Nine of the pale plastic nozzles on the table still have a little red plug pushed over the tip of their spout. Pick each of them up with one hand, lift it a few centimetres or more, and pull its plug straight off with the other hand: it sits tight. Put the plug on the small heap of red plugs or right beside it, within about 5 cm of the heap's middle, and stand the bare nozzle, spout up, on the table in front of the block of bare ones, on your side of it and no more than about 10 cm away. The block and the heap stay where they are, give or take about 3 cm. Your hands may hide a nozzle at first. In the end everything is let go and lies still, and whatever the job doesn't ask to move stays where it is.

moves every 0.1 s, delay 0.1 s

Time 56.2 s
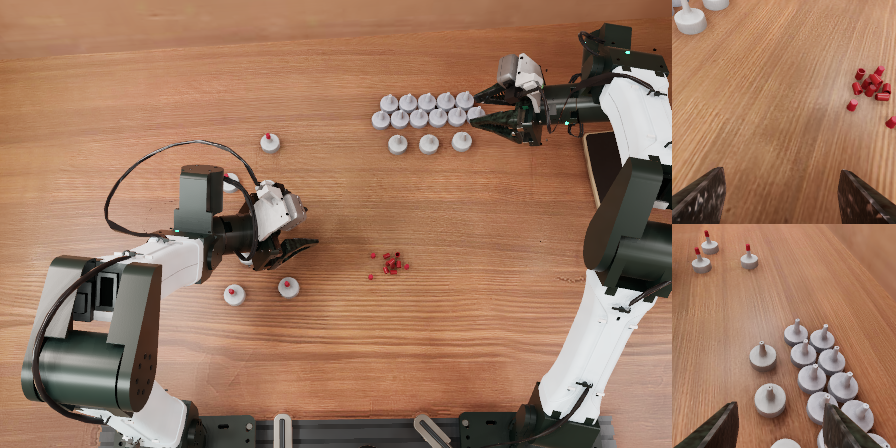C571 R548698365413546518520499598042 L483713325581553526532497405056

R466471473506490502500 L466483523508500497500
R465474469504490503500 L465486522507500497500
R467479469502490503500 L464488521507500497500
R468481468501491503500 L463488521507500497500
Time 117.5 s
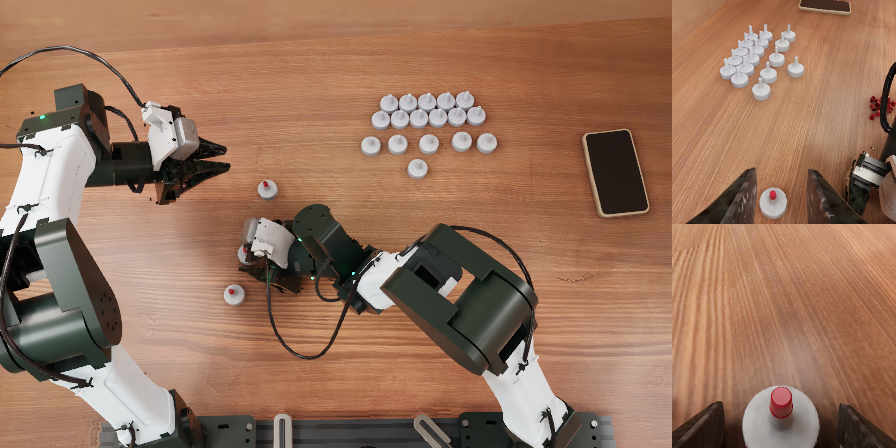C571 R458727319414546521523499597036 L458685340588542522524501403026

R503509498498501498481 L501502499
R504509498498501498490 L501502499
R504509498498501498490 L500502499
R504509498498500498490 L500502499
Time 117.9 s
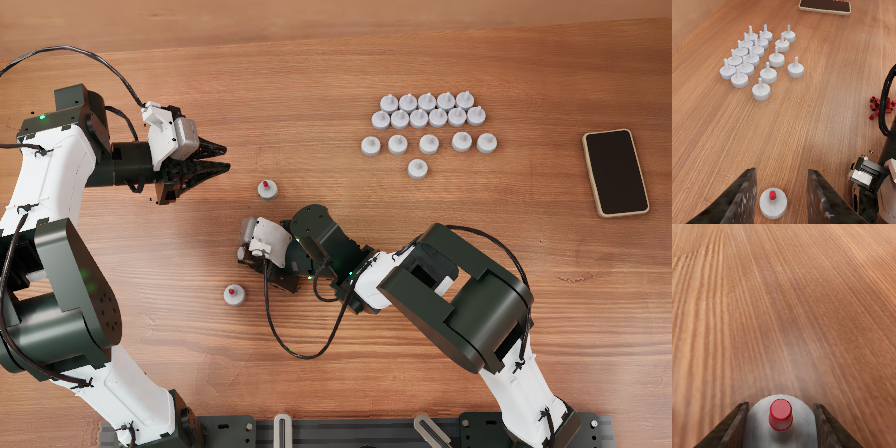C571 R458727319414546521523500597032 L458685340588542522524501403026

R507496499 L500502499
R510483500 L501502499
R515470503 L501502499
R518457505501498499490 L500502499
R516455507503498502490
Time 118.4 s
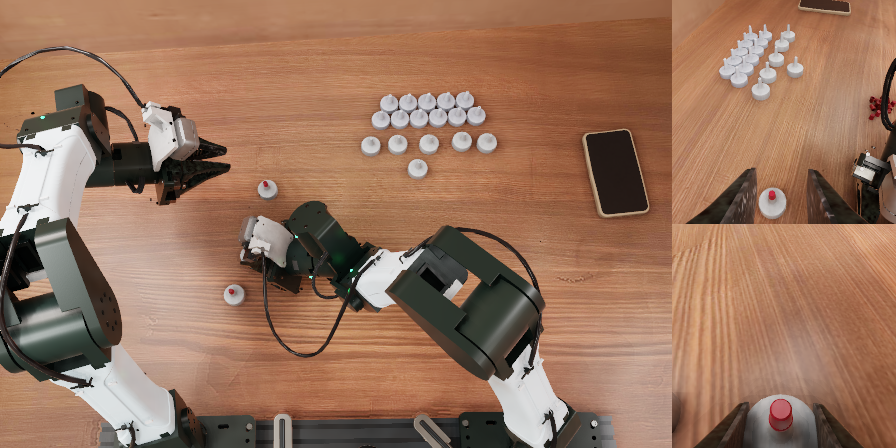C571 R461722319416551520525503597032 L458685339588542522524501403026

R522457510504496504490
R527465509503494503490
R536473510502493502490 L510501499499502500500
R538476510503492503490 L520500500499504500500
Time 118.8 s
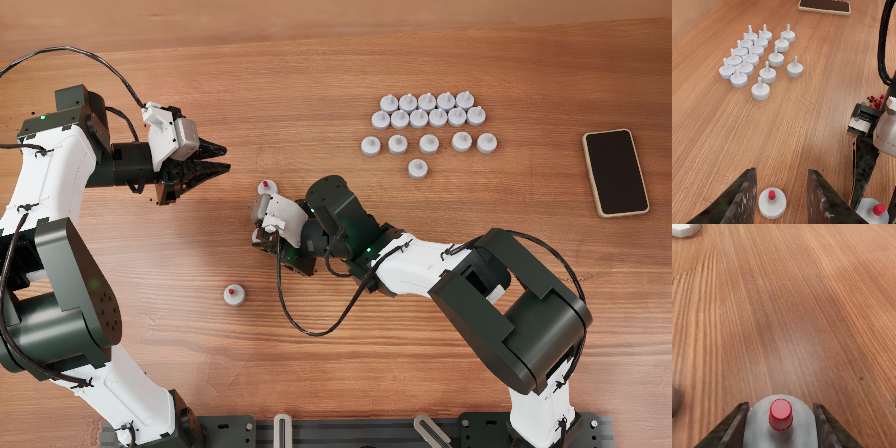C571 R468715324416551520525503597032 L458685339588542522524500403026

R539479507504491503490 L532499500499506499500
R539483504503490503490 L538498501499507499500
R539483503503490503490 L540497500498507499500
R539483504504490503490 L540495501498507500500
